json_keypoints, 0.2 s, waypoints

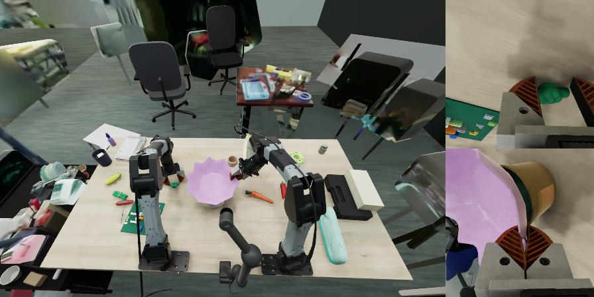R 310 -35 157, -12 65 -75, 17 -73 -66, 5. L 365 283 19, -22 -8 -97, 34 -94 0, 48. Camera -130 -7 877, 66 3 -75, 3 -100 -1
{"right": {"points": [324.5, -112.4, 246.8, 307.8, -25.5, 164.9, 312.2, -43.7, 148.5]}, "left": {"points": [391.0, 292.1, 135.5, 376.7, 250.7, 18.7, 353.4, 314.6, 18.7]}}

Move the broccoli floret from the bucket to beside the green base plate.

{"right": {"points": [325.8, -111.1, 236.5, 306.0, -27.2, 152.4, 308.7, -42.0, 139.3]}, "left": {"points": [391.0, 291.9, 135.2, 375.8, 252.9, 18.4, 354.3, 312.1, 18.4]}}
